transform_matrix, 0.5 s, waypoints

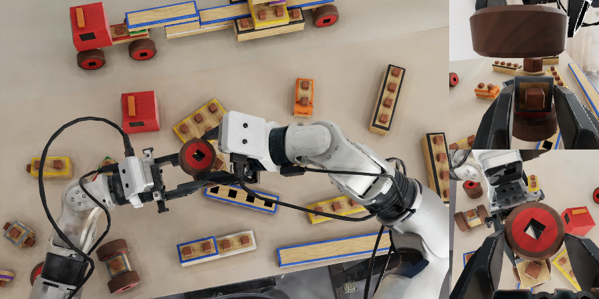R 300 20 210, 14 84 -53, 99 -13 5, 51. L 298 27 156, 15 -99 2, -98 -15 -14, 31. Camera 70 17 929, 31 -3 -95, -10 -100 0
right matrix: 0.032 0.990 0.136 0.300 0.532 -0.132 0.837 0.020 0.846 0.046 -0.531 0.210; gripper: 0.051
left matrix: -0.144 -0.979 0.147 0.298 0.002 -0.149 -0.989 0.027 0.990 -0.142 0.024 0.156; gripper: 0.031

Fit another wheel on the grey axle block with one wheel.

right matrix: 0.018 0.992 0.124 0.297 0.531 -0.115 0.839 0.022 0.847 0.051 -0.529 0.211; gripper: 0.010
left matrix: -0.140 -0.978 0.153 0.299 0.005 -0.155 -0.988 0.030 0.990 -0.138 0.026 0.156; gripper: 0.000
